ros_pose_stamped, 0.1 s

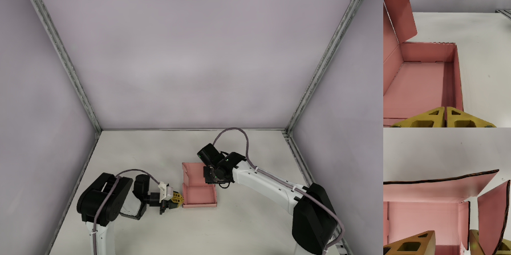R 352 -62 133, 42 4 -91, 3 -100 -2, 24. L 287 75 52, 4 -99 -17, -100 -4 1, 0. Camera -73 42 861, 70 -2 -71, -1 -100 1
right_pose: {position: {x: 0.3518, y: -0.0618, z: 0.1327}, orientation: {x: -0.976, y: -0.013, z: -0.216, w: 0.016}}
right_gripper: {position: 0.0240}
left_pose: {position: {x: 0.2868, y: 0.0751, z: 0.0521}, orientation: {x: 0.552, y: -0.528, z: 0.462, w: 0.450}}
left_gripper: {position: 0.0000}

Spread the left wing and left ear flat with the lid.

right_pose: {position: {x: 0.3525, y: -0.0710, z: 0.1233}, orientation: {x: -0.977, y: -0.013, z: -0.215, w: -0.003}}
right_gripper: {position: 0.0245}
left_pose: {position: {x: 0.2848, y: 0.0765, z: 0.0481}, orientation: {x: 0.557, y: -0.525, z: 0.457, w: 0.453}}
